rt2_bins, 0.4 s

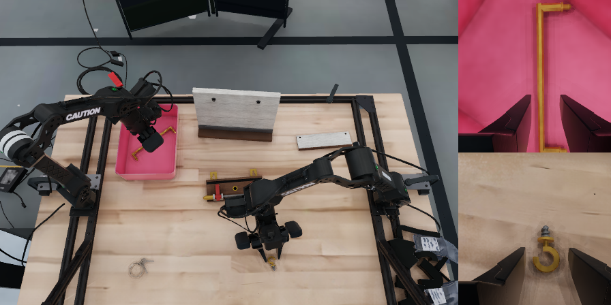R -168 -105 22, -74 -17 -65, -21 98 -1, 33. L 207 278 58, 10 -14 -99, -77 -63 1, 21. Camera -305 10 1041, 41 0 -91, 0 -100 -1

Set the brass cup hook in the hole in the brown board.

0 125 128 123 127 128 128 147 128 128 128 128 128 128 192
